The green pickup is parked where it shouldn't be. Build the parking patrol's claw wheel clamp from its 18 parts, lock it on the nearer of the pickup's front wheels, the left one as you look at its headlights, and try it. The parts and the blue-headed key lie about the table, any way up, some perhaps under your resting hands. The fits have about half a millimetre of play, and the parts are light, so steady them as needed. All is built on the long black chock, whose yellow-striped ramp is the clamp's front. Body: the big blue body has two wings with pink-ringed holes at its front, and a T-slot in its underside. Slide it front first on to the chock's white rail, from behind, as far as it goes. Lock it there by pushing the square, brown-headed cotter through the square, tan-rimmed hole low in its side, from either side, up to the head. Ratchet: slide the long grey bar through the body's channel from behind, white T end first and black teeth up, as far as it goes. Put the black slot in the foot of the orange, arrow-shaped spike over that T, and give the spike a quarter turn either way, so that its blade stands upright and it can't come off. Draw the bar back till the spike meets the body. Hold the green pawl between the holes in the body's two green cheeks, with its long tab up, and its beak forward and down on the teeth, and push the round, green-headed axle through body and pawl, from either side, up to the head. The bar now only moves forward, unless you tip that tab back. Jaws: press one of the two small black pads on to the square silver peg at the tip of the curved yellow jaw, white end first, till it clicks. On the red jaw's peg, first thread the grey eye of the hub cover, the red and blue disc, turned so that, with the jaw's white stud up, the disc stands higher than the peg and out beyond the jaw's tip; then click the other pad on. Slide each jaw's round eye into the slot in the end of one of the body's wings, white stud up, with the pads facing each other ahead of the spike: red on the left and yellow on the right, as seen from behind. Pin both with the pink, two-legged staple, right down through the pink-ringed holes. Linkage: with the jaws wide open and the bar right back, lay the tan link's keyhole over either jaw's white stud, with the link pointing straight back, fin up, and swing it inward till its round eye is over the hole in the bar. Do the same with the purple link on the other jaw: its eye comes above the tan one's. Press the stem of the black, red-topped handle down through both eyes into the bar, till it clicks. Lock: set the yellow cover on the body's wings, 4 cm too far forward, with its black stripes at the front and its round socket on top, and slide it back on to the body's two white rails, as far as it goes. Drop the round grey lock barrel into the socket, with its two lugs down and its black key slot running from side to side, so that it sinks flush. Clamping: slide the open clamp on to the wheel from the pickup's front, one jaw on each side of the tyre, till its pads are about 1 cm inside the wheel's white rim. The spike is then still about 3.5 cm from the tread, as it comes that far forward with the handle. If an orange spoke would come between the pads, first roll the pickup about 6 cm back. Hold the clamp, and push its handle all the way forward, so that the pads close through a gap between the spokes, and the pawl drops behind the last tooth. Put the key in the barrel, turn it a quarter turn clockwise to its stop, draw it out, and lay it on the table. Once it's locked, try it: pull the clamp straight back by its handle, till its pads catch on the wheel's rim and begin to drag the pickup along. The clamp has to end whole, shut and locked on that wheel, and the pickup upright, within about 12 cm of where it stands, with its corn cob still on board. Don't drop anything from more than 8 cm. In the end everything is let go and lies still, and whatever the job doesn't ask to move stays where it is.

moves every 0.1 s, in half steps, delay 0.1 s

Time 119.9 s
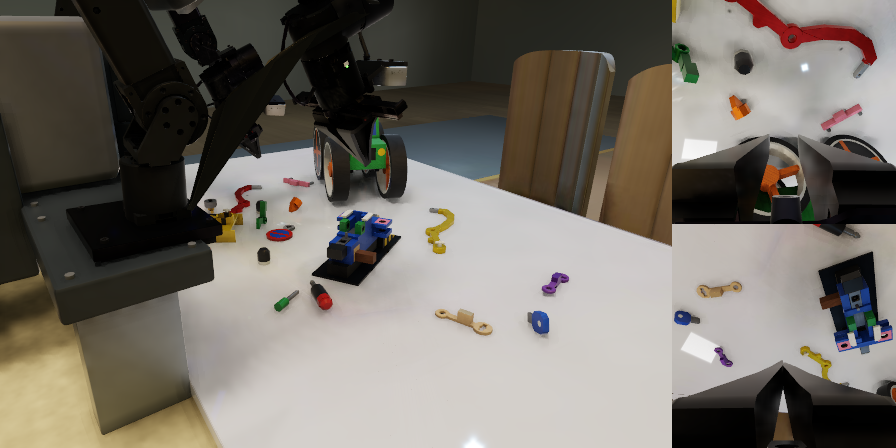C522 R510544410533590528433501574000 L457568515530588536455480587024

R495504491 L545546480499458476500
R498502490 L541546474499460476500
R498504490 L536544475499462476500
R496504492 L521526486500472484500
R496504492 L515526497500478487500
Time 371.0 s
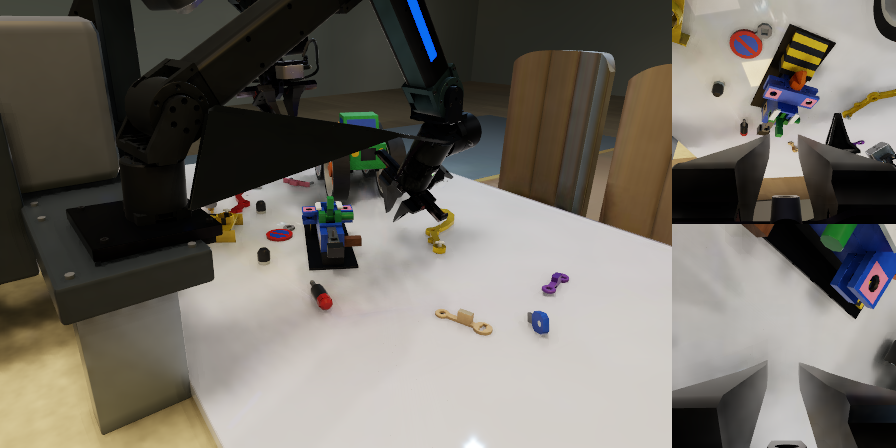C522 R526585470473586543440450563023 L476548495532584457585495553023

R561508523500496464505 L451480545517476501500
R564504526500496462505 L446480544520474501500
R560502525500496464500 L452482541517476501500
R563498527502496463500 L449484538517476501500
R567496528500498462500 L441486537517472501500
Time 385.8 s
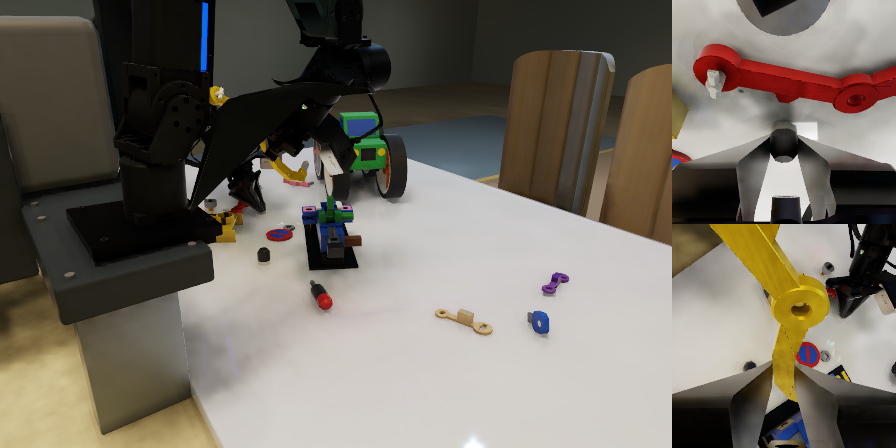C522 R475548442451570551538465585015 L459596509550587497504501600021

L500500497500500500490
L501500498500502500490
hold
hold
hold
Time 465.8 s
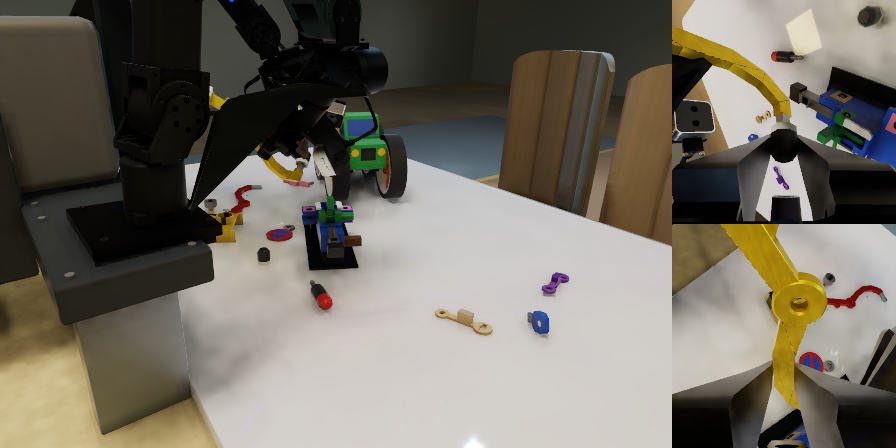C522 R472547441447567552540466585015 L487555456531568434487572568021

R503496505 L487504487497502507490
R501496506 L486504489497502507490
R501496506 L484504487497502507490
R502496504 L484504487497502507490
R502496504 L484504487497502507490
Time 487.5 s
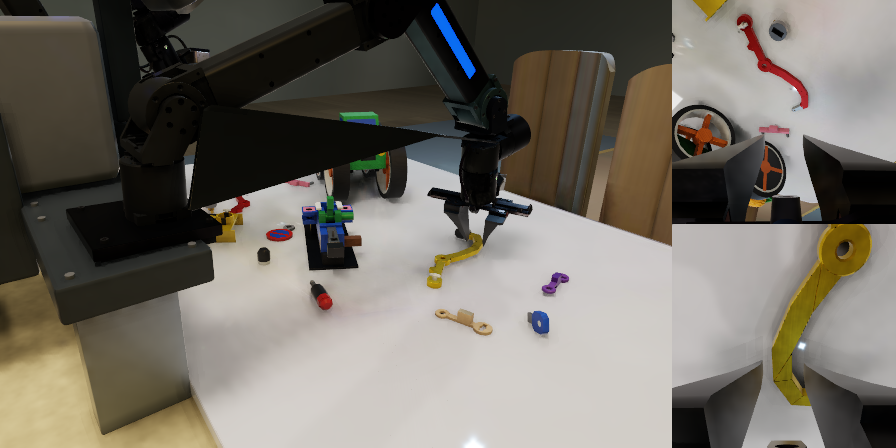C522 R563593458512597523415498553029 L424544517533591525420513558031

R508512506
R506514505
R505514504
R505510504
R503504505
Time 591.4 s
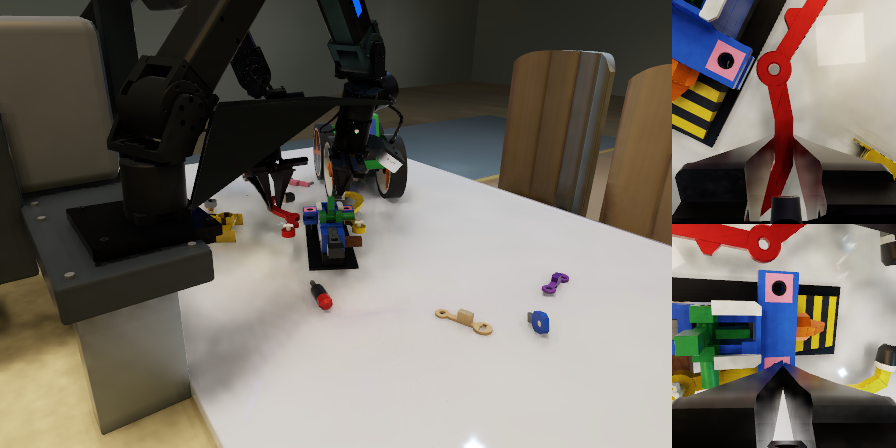C522 R501574472483596521486476596000 L470585477514595474417497445015

R501502496 L495504516507496503490
R501502496 L496504515507496503490
R500502497 L496504515507496503490
R501502496 L496504515507496503490
R501502496 L496504515507496503490
R501502496 L496504515507496503490
R501502496 L496502512506496502490
R501502496 L497502507
R500502497 L499502504
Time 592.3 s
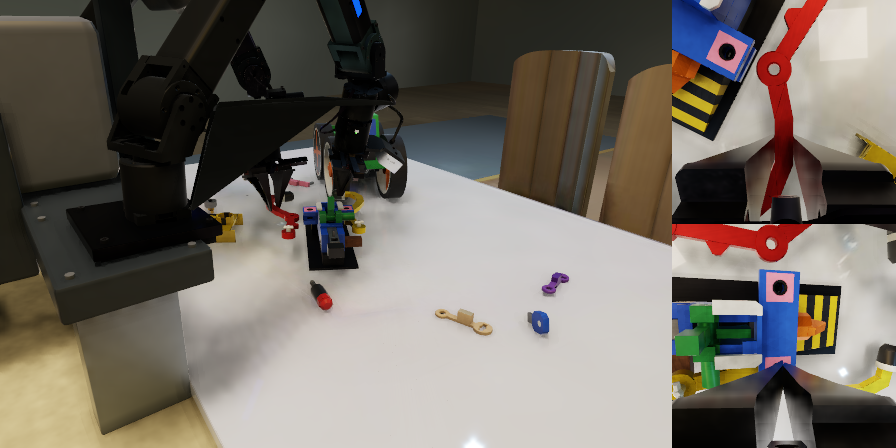C522 R501575472483596521486477596000 L470585479513596476417498444015

hold
hold
hold
hold
hold
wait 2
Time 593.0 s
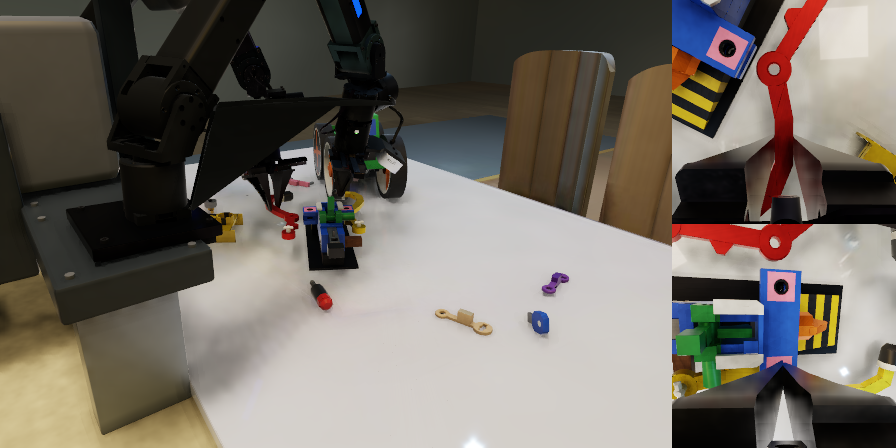C522 R501575471483596521486477596000 L469585479513596477418498443015

hold
R499512502 L503498503499498502490
R496522505 L503496503
R496526505 L500496503499498504490
R499518507 L497498500
R501514506
R502512504
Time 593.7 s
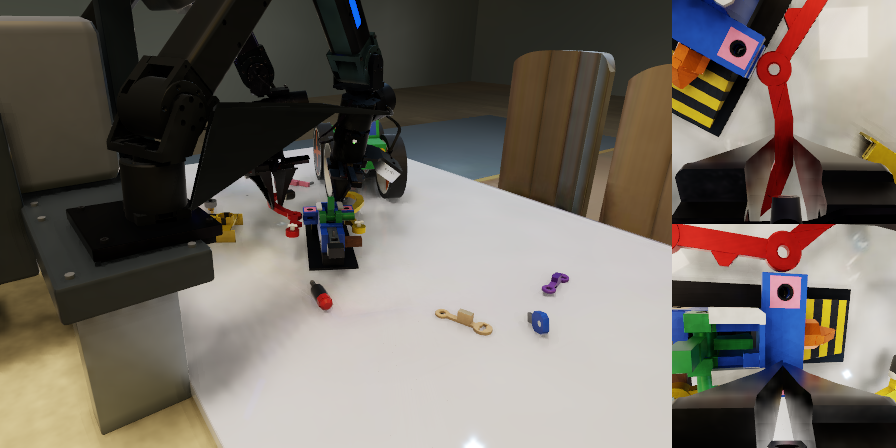C522 R500579471483597519486478597000 L471584480513597477418497442015

R502512504
R502512504
R503514503
R503512503
R502512501
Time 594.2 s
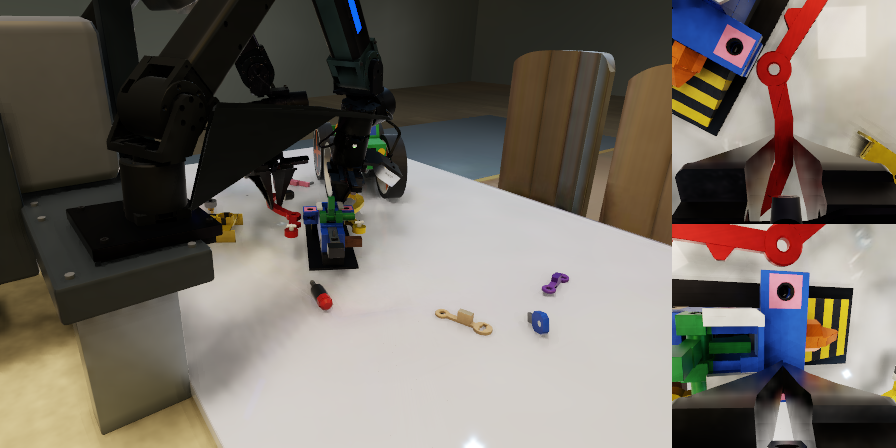C522 R500581472483596520487478597000 L470585480512597477419496442015

R502512501
R502512501
R502512501
R502512501
R502512501
R502512501
R502512501
R502510501
R502512501
R502512501
R502512501
R502512501
R502512501 L503502500502500488490
R502512501 L504506501503500477490
R502512501 L509504502504500473490
R502512501 L520498504503500471490
R502512501 L522494502502500478490
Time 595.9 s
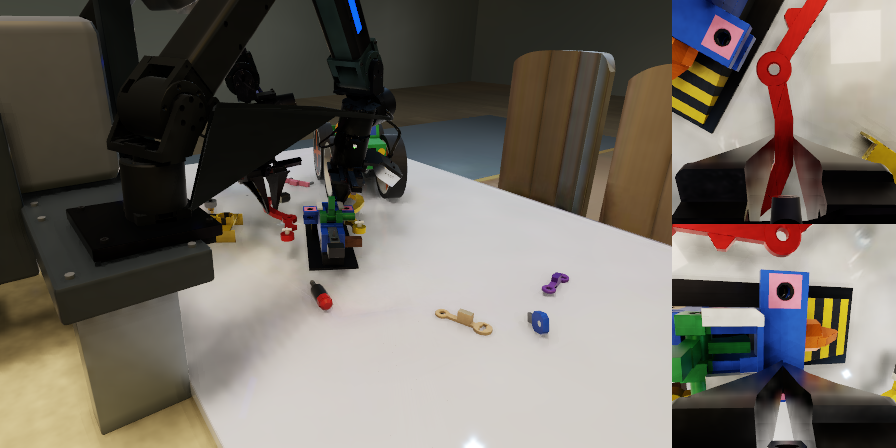C522 R500581472483596520487478597000 L469587480521596479419505442015

R502512501 L520494501500500487490
R502512501 L517494498499502494490
R502512501 L514496499
R502512501 L508500496
R502512501 L507502498
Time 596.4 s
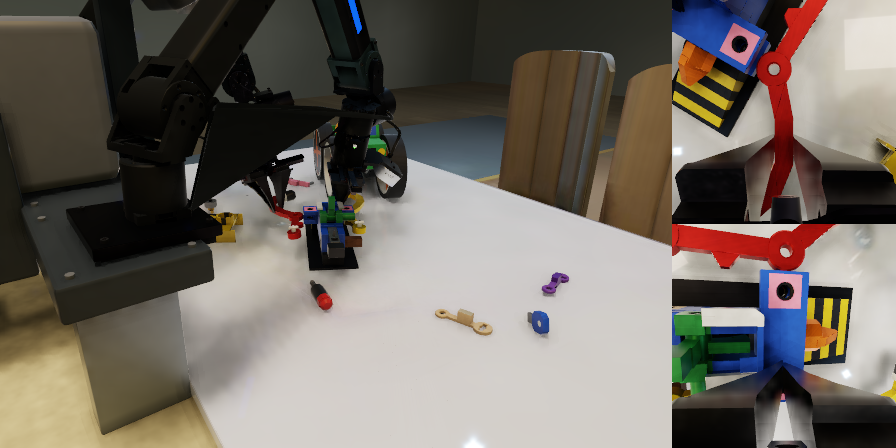C522 R500581472483596520487478597000 L471586481526594480420510441015

R502512501 L507504498
R502512501 L508504496
R500512500 L508502496
R502512501 L508498496498502499490
R502512501 L510494498497500503490
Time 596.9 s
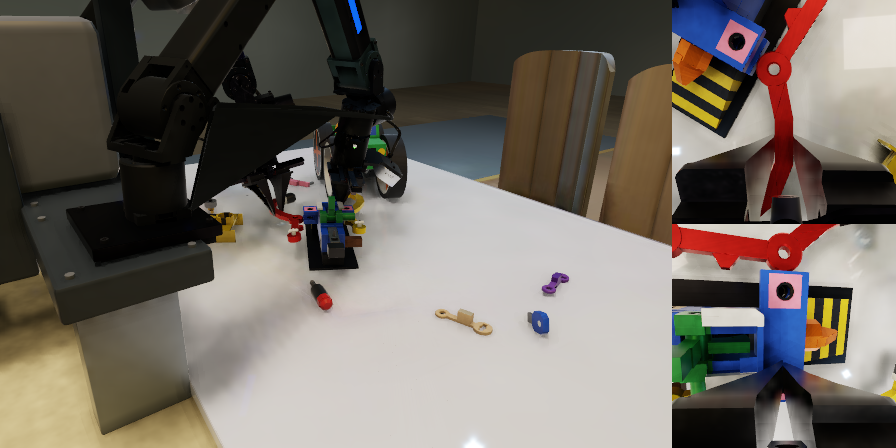C522 R500581472483596520487478597000 L471588481526595480419509441015

R502512501 L510492498498500506490
R500512500 L510492498498502506490
R502512501 L510492498498502506490
R502512501 L510490498498500506490
R502512501 L511490499498500506490
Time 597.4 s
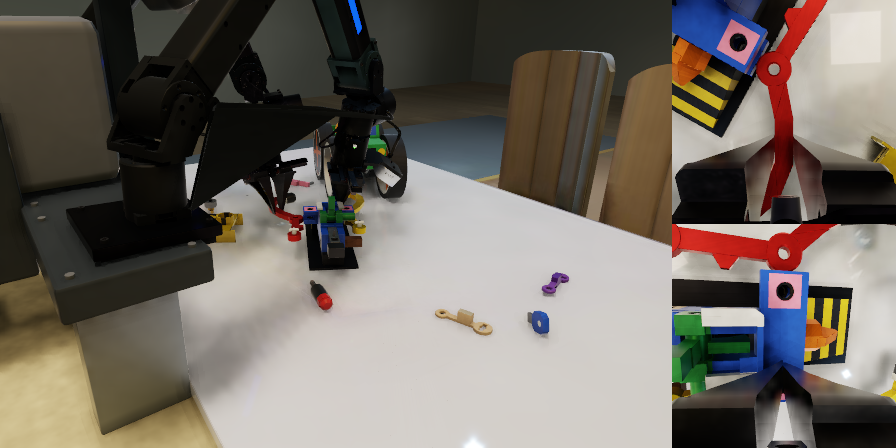C522 R500581472483596520487478597000 L471587480518596478419502441015

R502512501 L511490499499500504490
R502512501 L514492499499502504490
R500512500 L514492499499500504490
R500512500 L516490500500500503490
R502512501 L516492500
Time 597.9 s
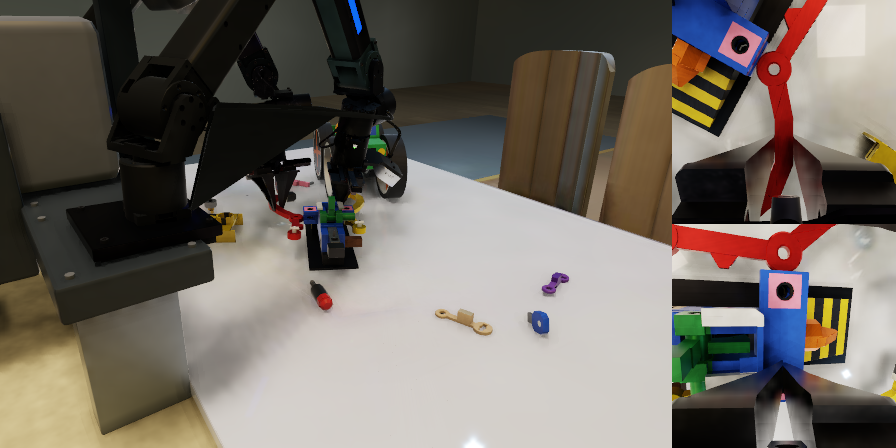C522 R500581472483596520487478597000 L471586480510597477419495442015

R502512501 L514494499
R502512501 L516496500
R500512500 L516496500
R500512500 L516496500
R502512501 L516496500
R502512501 L516496500
R500512500 L514496499
R502510501 L514496501
R500512500 L514496501
R502512501 L513496500
R502512501 L513496500
R500512500 L513496500
R502512501 L508496499
R502512501 L503494497
R502512501 L497494497
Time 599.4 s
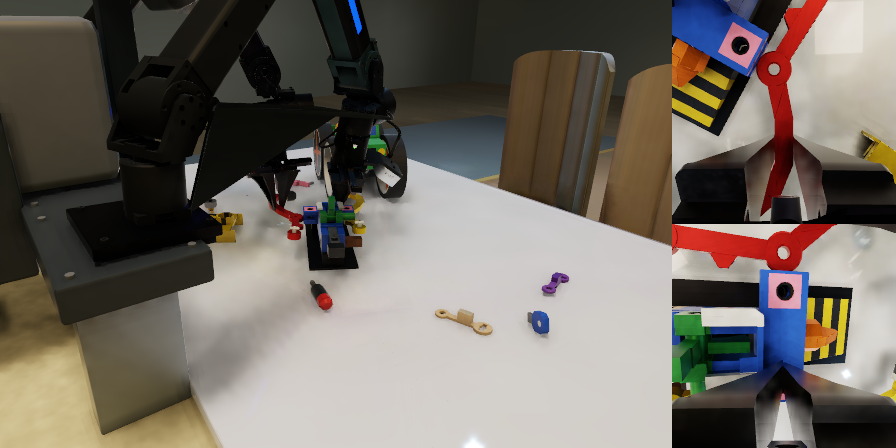C522 R500581472483596520487478597000 L471585480509597478419495442015

R500512500 L493494497
R502512501 L493496497
R502512501 L493496497
R500512500 L493498497
R502512501 L494498498
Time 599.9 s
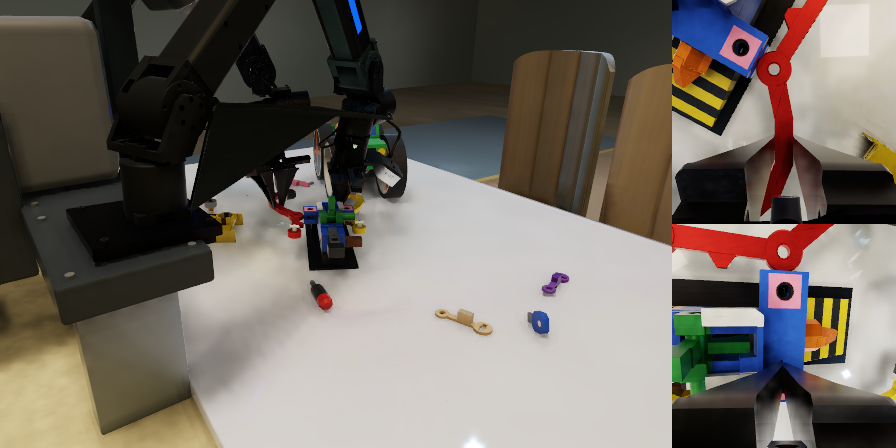C522 R500581472483596520487478597000 L471584480512597478419497441015

R502512501 L494498498
R500512500 L493498497
R500512500 L493498497
R502512501 L494498498
R502512501 L494498498
R500512500 L493498497
R502512501 L494498498
R502512501 L494498498
R500512500 L493498497
R500512500 L491498498
R502512501 L494498498
R502512501 L493500497
R502512501 L493500497
R502512501 L494498498
R500512500 L494500498
R500510500 L493500499
R502512501 L494498498
R500512500 L493498497
R500512500 L493500497
R502512501 L494500498
R502512501 L494498498
R500512500 L493498497
R500512500 L493500497
R502512501 L493500497
R502512501 L494500498
R500512500 L494500498
R500512500 L493498497
R502512501 L491500498
R502512501 L494498498
R500512500 L494498498
R500512500 L493500497
R502512501 L493498497
R502512501 L493498497
R502512501 L494498498
R500512500 L494498498
R500512500 L493498497
R502512501 L493500497
R500512500 L493500497
R500512500 L493498497
R502512501 L494498498
R502512501 L494498498
R500512500 L491498498
R500512500 L493498497
R502512501 L493500497
R502512501 L493500497
R500512500 L494498498
R500512500 L493500499
R502512501 L493500497
R502512501 L493498497
R500512500 L494498498
R500512500 L493500497
R502512501 L493500497
R500512500 L494498498
R500512500 L494498498
R502512501 L494500498
R502512501 L493500497
R500512500 L491500498
R500512500 L494498498
R502512501 L494498498
R502512501 L493500497
R500512500 L493500497
R500512500 L493500497
R502512501 L493500497
R500512500 L494500498
R500512500 L494498498
R502512501 L494498498
R502512501 L494500498
R500512500 L494500498
R500512500 L493500499
R500512500 L493500499
R502512501 L494500498
R502512501 L493500497
R500512500 L494500498
R500512500 L493500499
R502512501 L493500499
R502512501 L494500498
R502512501 L493500497
R502512501 L494500498
R500512500 L493500499
R500512500 L493500499
R500512500 L494500498
R502512501 L494500498
R502512501 L494500498
R500512500 L493500499
R500512500 L493500499
R502512501 L494500498
R500512500 L494500498
R500512500 L494500498
R500512500 L494500498
R500512500 L494500498
R502512501 L493500499
R502512501 L493500499
R500512500 L494500498
R500512500 L496500499
R502512501 L494500501
R502512501 L493502499
R500512500 L493502499
R500512500 L494502501
R502512501 L493500499
R502512501 L493500499
R500512500 L493502499
R500512500 L492502501
R500512500 L492502501
R502512501 L493502499
R502512501 L493502499
R500512500 L492502501
R500512500 L492502501
R500512500 L493502499
R502512501 L493502499
R502512501 L493502499
R500512500 L493502499
R500512500 L492502501
R502512501 L492502501
R502512501 L493502499
R500512500 L493502499
R502512501 L493504499501502493490
R502512501 L493506499502502481490
R500512500 L497506500503502477490
R500512500 L505506504504502475490
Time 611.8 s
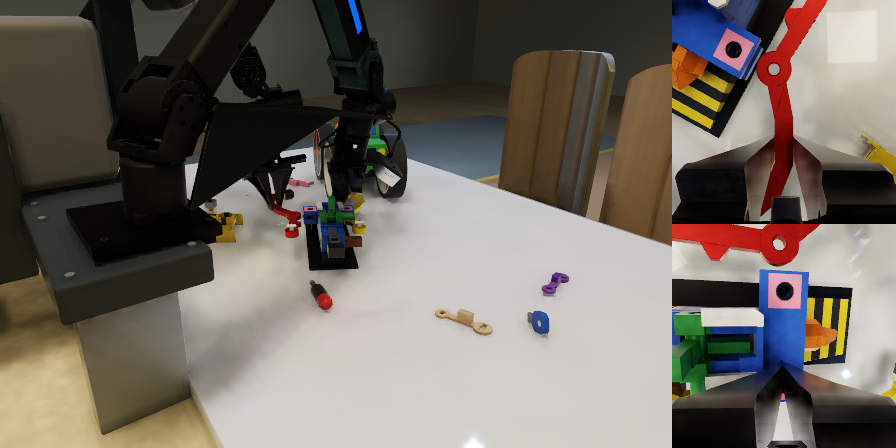C522 R500581472483596520487478597000 L470585479519596478419503442015

R500512500 L509502505503502484490
R502512501 L509500505501502493490
R500512500 L506500505
R500512500 L503502503
R502512501 L503506503
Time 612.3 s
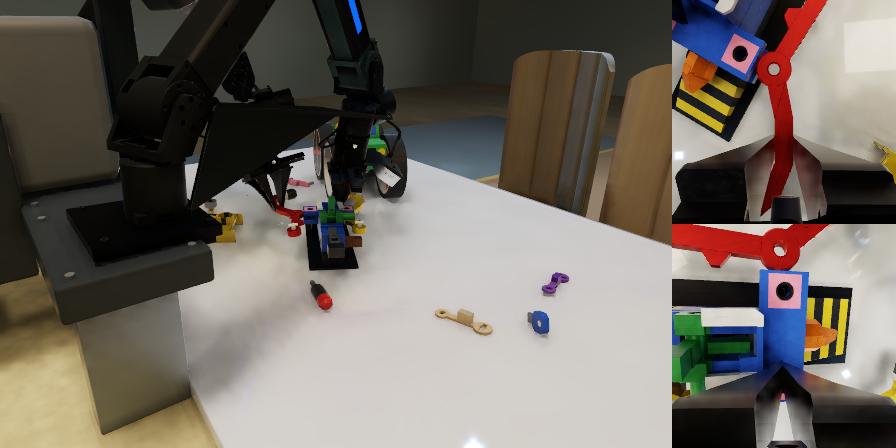C522 R500581472483596520487478597000 L472585479527594479419511442015

R500512500 L503508503
R500512500 L503508503
R502512501 L502508504
R500512500 L500508503
R500512500 L496510502
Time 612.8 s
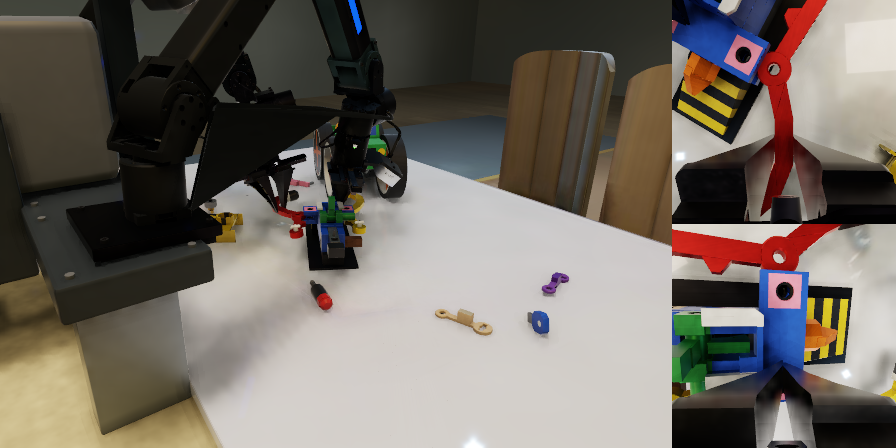C522 R500581472482596520487478597000 L473586480528594479419511442015

R502512501 L496510502
R503512500 L496512502
R503512500 L497508503501500506490
R503512500 L497506503502500510490
R502512501 L497504503501500511490
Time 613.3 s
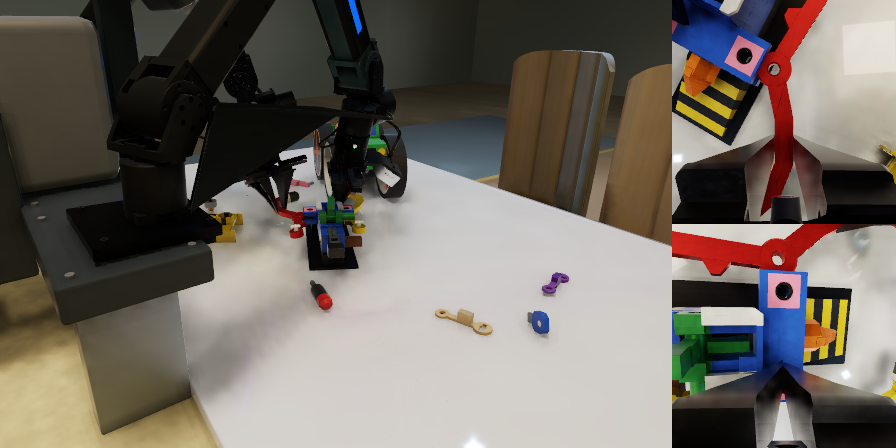C522 R500581472482596520487477596000 L473586480527594477419509443015

R502512501 L497504503503498513490
R503512500 L497502503503498513490
R503512500 L497502503503500513490
R503512500 L496502505501500511490
R502512501 L495502503501500511490
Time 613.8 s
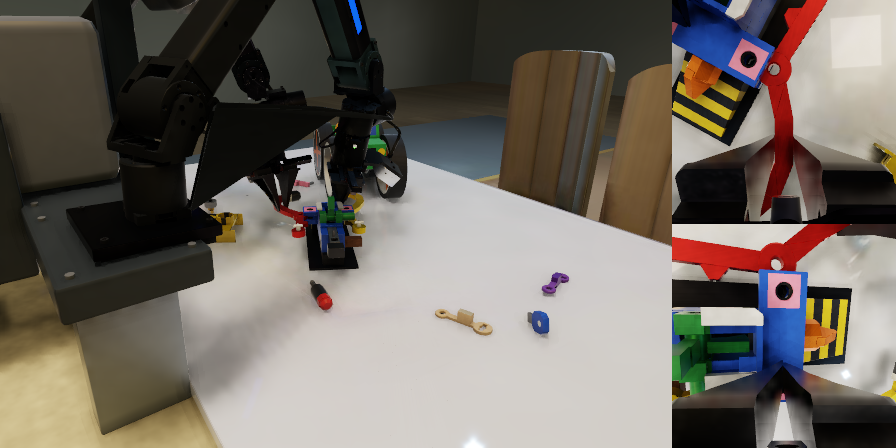C522 R500581472482596520487477596000 L474585479520595477418503442015

R502512501 L495502503501500511490
R500512500 L492500504501500511490
R501512498 L490500502501500511490
R500512500 L492500501501500511490
R500512500 L493500499501500508490
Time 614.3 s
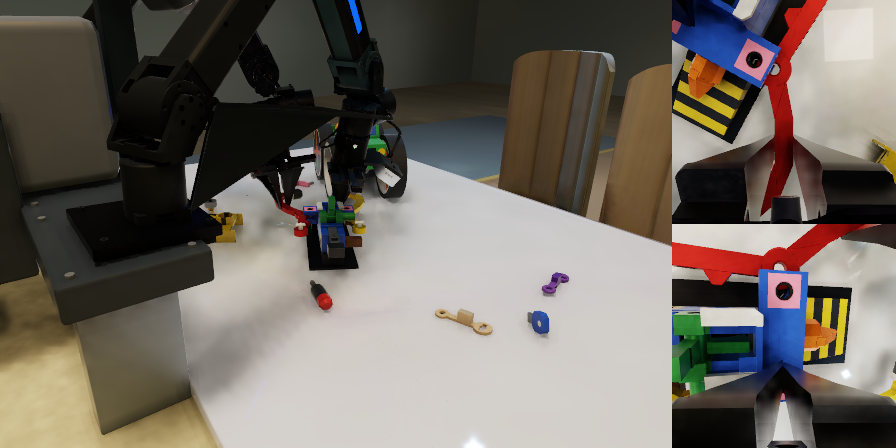C522 R500581472482596520487477596000 L474584480514596478418499443015

R500512500 L493502502
R500512500 L493504502
R500512500 L493504499
R500512500 L493504499
R500512500 L494504501
R500512500 L494504501
R500512500 L493504499
R500512500 L493504499
R500512500 L492504501
R500512500 L492504501
R500512500 L493504499
R500512500 L493504499
R500512500 L499502502497498500490
R500512500 L504502501
R500512500 L506502499496498499490
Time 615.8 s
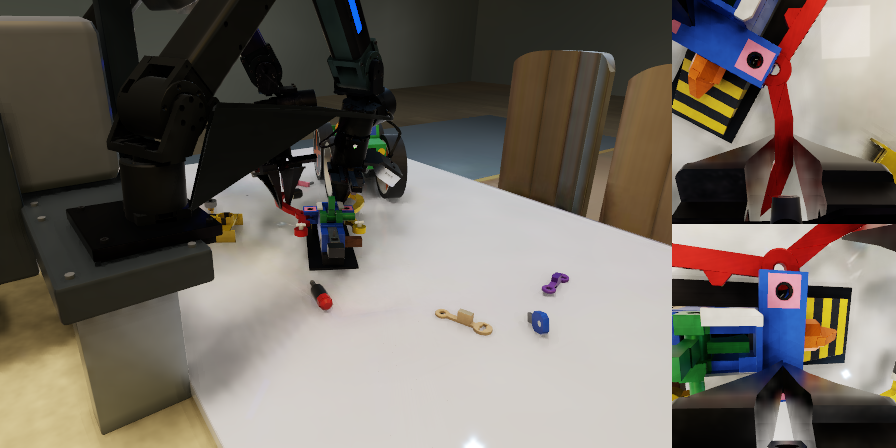C522 R500581472482596520487477596000 L475584480513597478418498442015

R500512500
R500512500
R500512500
R500512500
R500512500
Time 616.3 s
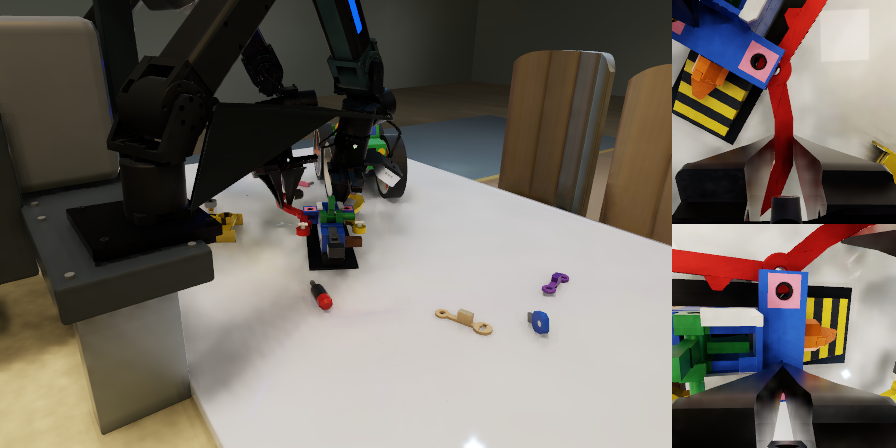C522 R500581472482596520487477596000 L475584480513596477419497442015

R500512500
R500512500
R500512500
R500512500
R500512500
R500512500
R500512500
R500512500
R500512500 L506500499
R500512500 L512500502
R500512500 L509500502
R500512500 L507500501
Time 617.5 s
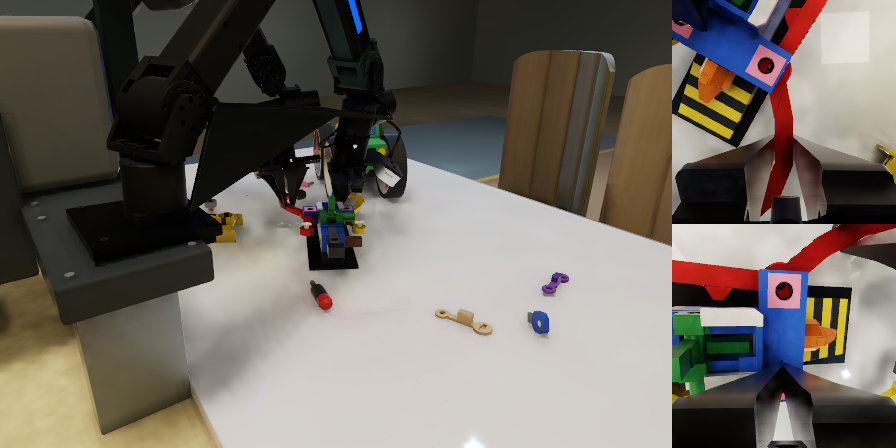C522 R500581472482596520487477596000 L477584480514596476419497442015

R500512500 L510500500
R500512500 L510500500
R500512500
R500512500
R500512500
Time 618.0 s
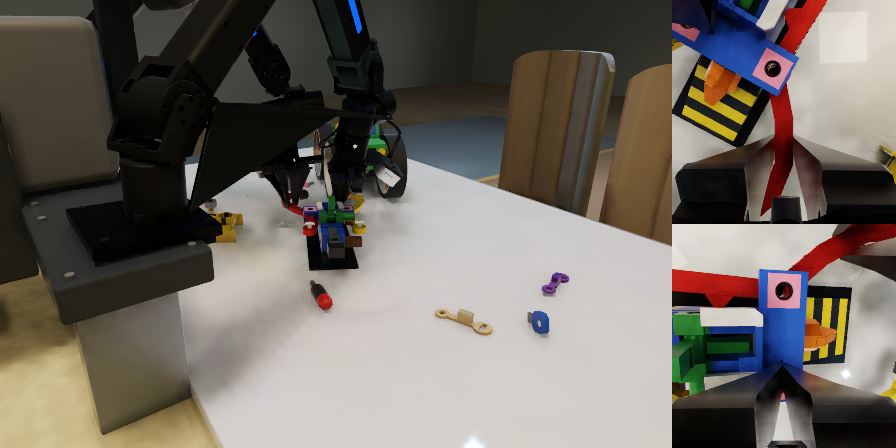C522 R500581472482596520487477596000 L478584480513596476419496442015

R500512500
R500512500
R500512500
R500512500
R500512500
R500512500
R500512500
R500512500
R500512500
R501512498
R500512500 L502500501
R500512500
R500512500
R500512500
R500512500
R500512500
R500512500
R500512500
R500512500
R501512498
R500512500
R500512500
R500512500
R500512500
R500512500
R500512500 L500500500500500500514
R500512500 L503500500500500500512
R501512498 L497500500500502500509
R503512500 L478504498498502509500
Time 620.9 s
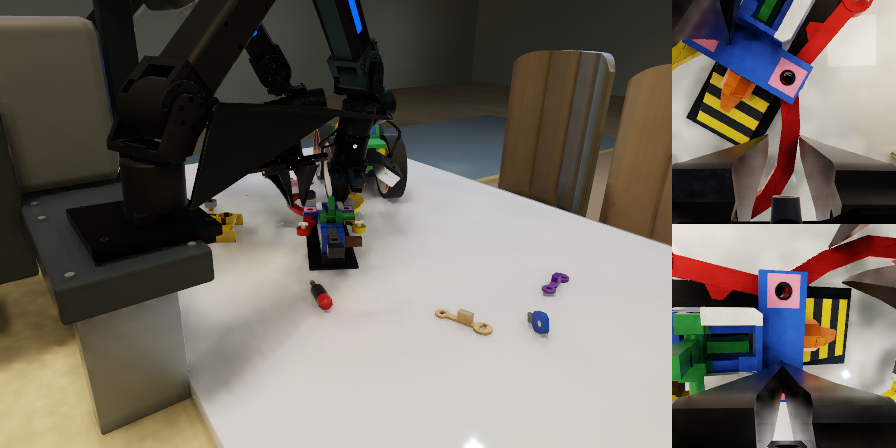C522 R500581472482596520487477596000 L481584481517596477419500441025

R501512498 L471506497498502512500
R503512500 L471506497498500512500
R503512500 L471506497498500512500
R503512500 L471506497498502512500
R501512498 L470506496498502512500
R501512498 L471506497498502512500
R503512500 L471506497498502512500
R503512500 L471506497498502512500
R501512498 L471506497498500512500
R501512498 L471506497498500512500
R503512500 L476504498500502510500
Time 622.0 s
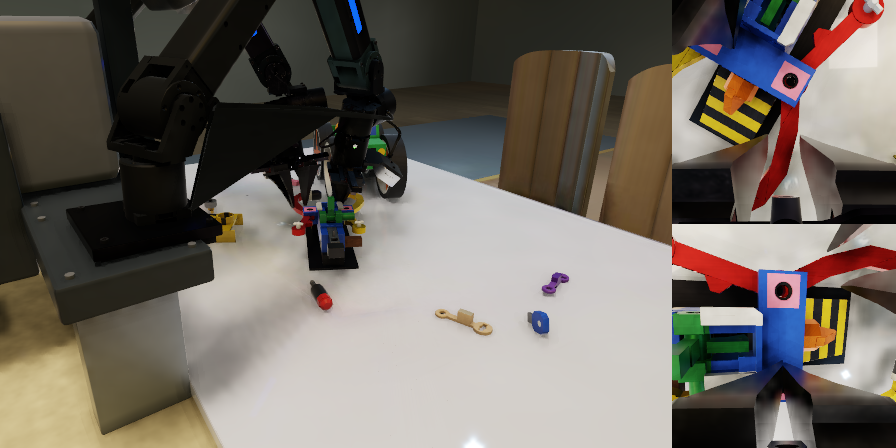C522 R500581472482596520487477596000 L482584481518596476419500441026

R503512500 L476504498500502510500
R501512498 L477504500498500509500
R501512498 L480504499499500507500
R503512500 L478504498499502507500
R503512500 L480504499499502507500
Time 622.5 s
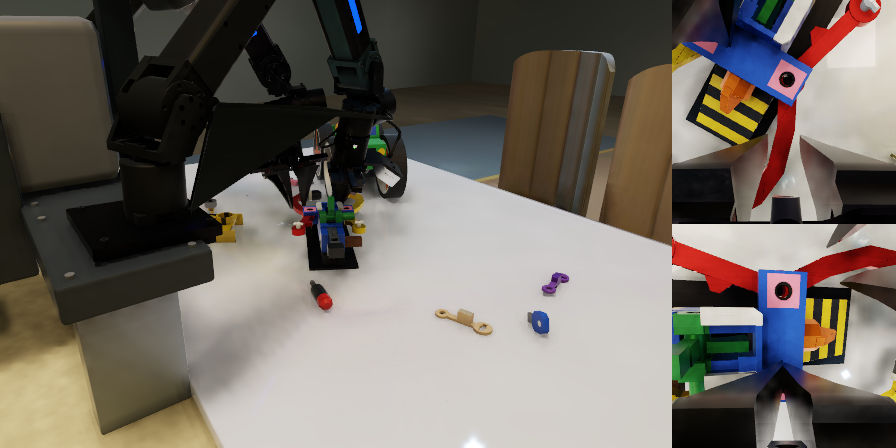C522 R500581472482596520487477596000 L481584480517596476419500441026

R501512498 L481502498499502507500
R501512498 L483502499499502507500
R501512498 L482502501499502507500
R503512500 L480502499499502507500
R503512500 L481504498499502507500
R501512498 L480504499499500507500
R501512498 L480502499499500507500
R503512500 L481502498499502507517
R503512500 L483502499499502507517
R501512498 L482502501499500507509
R501512498 L480502499499500507500
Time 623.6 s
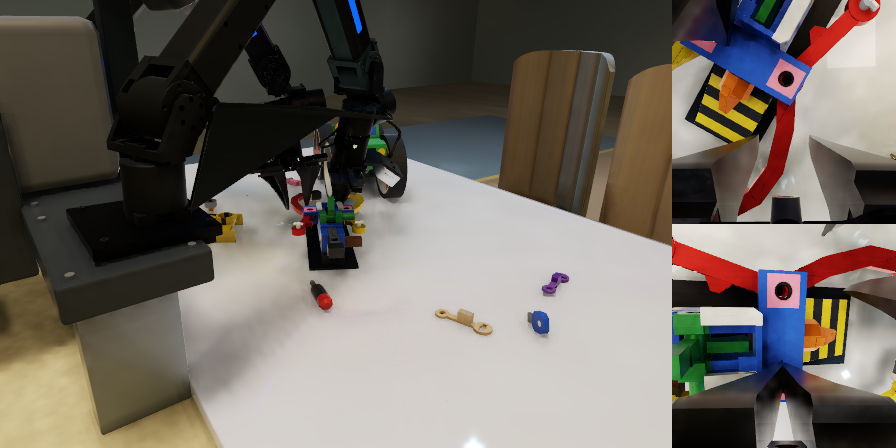C522 R500581472482596520487477596000 L481584480517596476419500441042

R503512500 L481502498499502507500
R503512500 L483502499499502507500
R501512498 L483502499499500507500
R501512498 L481502498499500507500
R503512500 L481502498499502507500
R503512500 L482502501499502507500
R501512498 L482502501499500507500
R501512498 L481502498499500507500
R503512500 L481502498499502507500
R503512500 L482502501499502507500
R501512498 L482502501499500507500
R501512498 L481502498499500507500
R503512500 L481502498499502507500
R503512500 L483502499499502507500
R503512500 L482502501499500507500
R501512498 L482502501499500507500
R501512498 L481502498499500507500
R503512500 L481502498499502507500
R501512498 L476476504500502510500
R501512498 L474450507500500510500
R503512500 L470432530499498507482
R503512500 L468432552499494507482
R501512498 L465464569500492510490
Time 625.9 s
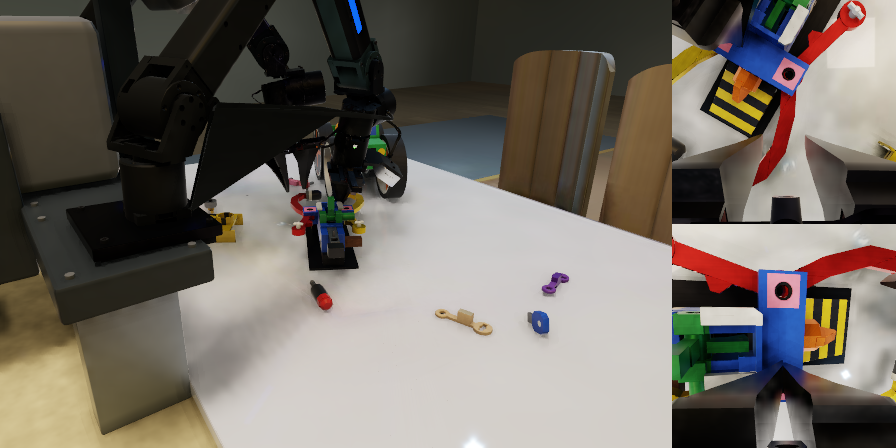C522 R500581472482596520487477596000 L480574484518596477420500440030

R501512498 L466494570500492510500
R501512498 L465510569498494509500
R503512500 L470510543498496509500
R503512500 L472508544497496507500
R501512498 L473510553497496507500
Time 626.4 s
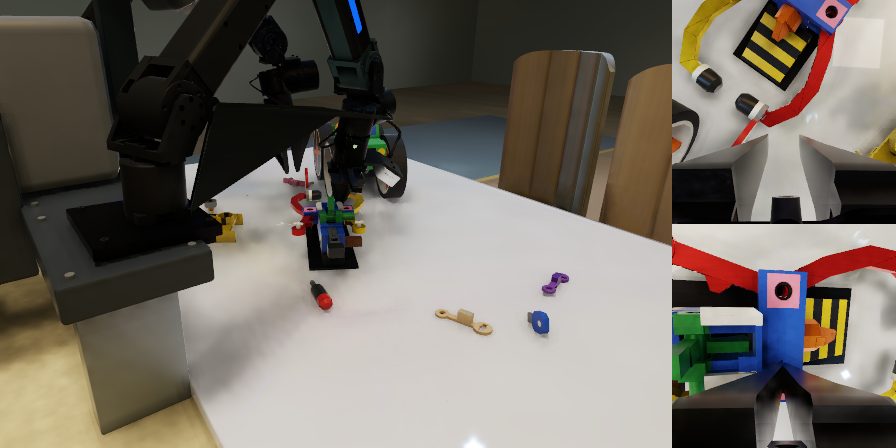C522 R500581472482596520487477596000 L477572500519596479425500434025

R501512498 L468512572498492509500
R503512500 L471510546498496509500
R503512500 L472510541497496507500
R501512498 L473512553497494507500
R501512498 L469512570498492506500
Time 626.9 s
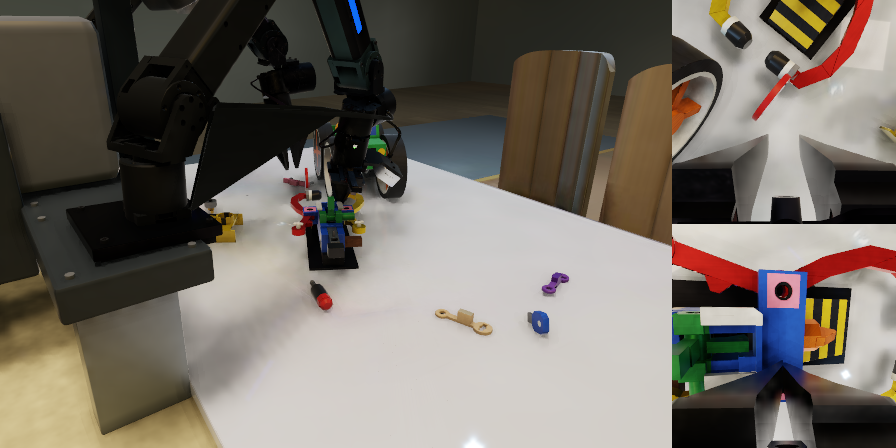C522 R500581472482596520487477596000 L475574514520596480429500429025

R503512500 L472510544498496509500
R503512500 L474510538497496507500
R501512498 L472512547497494507500
R501512498 L466514568497492507500
R503512500 L469510545497494507500
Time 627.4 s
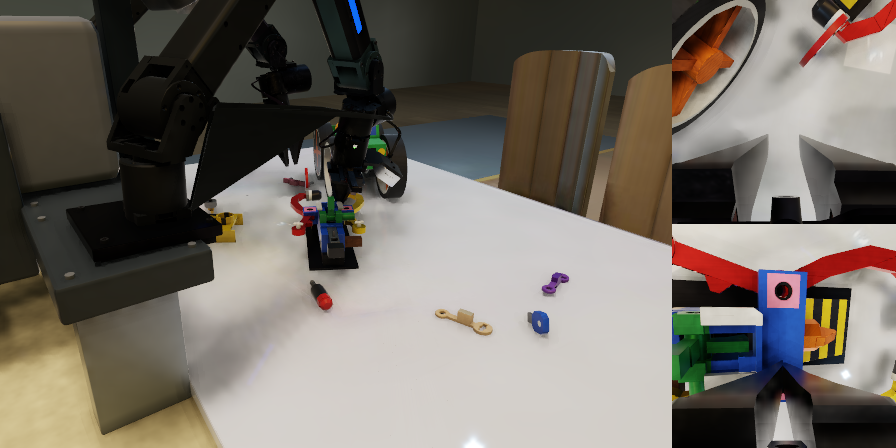C522 R500581472482596520487477596000 L473576530522596482435501424025

R503512500 L473510537497496507500
R501512498 L475510547494494508500
R503512500 L471514564495492506500
R501512498 L469510542494494508500
R501512498 L471510536494496508500
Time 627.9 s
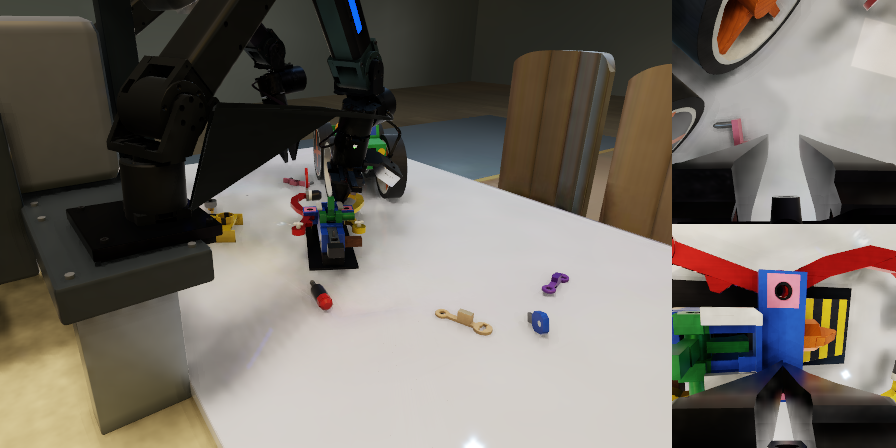C522 R500581472482596520487477596000 L471578546523596484441501419025

R503512500 L475512544494494508500
R503512500 L471514559495492506500
R501512498 L469512539494494508500
R501512498 L474518525494496508500
R503512500 L480524522494498508500
